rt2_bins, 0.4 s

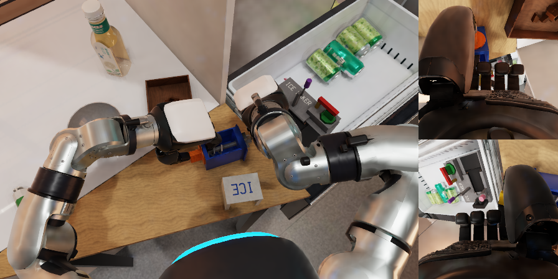R 309 -148 76, -1 13 -99, 100 5 -1, 21, tips -63 82 184, -69 121 189, -56 85 122, -74 95 117, -93 101 109. L 299 -14 65, -11 -25 -96, -8 97 -24, 38, tips -25 -67 197, -26 -126 203, -29 -83 134, -49 -88 131, -70 -93 128. Camera 72 19 630, 40 -10 -91, -25 -97 0

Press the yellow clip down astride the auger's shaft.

0 128 128 121 128 128 128 251 128 128 128 128 128 128 128 128 128 128 128 128 128 128 128 128 128 128 128 128 128 201 128 128 128 128 128 128 128 128 128 128 128 128 128 128 128
